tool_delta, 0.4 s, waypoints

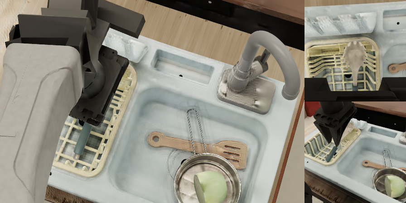R -98 669 217, 9 98 18, 91 0 -41, 28. Camera 767, 0 94 34, 100 0 0

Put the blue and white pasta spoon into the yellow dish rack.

R502503445500501500500
